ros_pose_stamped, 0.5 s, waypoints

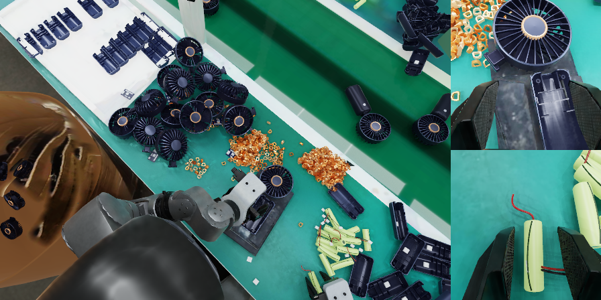R 206 -216 16, 31 63 -71, 89 -45 -1, 33. L 245 8 70, 69 -15 -71, -7 -99 14, 56. Camera 117 -10 708, 23 23 -95, 70 -72 0
right_pose: {position: {x: 0.2058, y: -0.2158, z: 0.0161}, orientation: {x: -0.788, y: -0.484, z: -0.322, w: 0.205}}
right_gripper: {position: 0.0325}
left_pose: {position: {x: 0.2453, y: 0.0082, z: 0.0697}, orientation: {x: 0.925, y: -0.008, z: 0.372, w: 0.076}}
left_gripper: {position: 0.0562}

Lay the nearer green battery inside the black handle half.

right_pose: {position: {x: 0.2043, y: -0.2146, z: 0.0098}, orientation: {x: -0.787, y: -0.485, z: -0.321, w: 0.204}}
right_gripper: {position: 0.0000}
left_pose: {position: {x: 0.2417, y: 0.0361, z: 0.0794}, orientation: {x: 0.902, y: -0.170, z: 0.372, w: 0.136}}
left_gripper: {position: 0.0573}
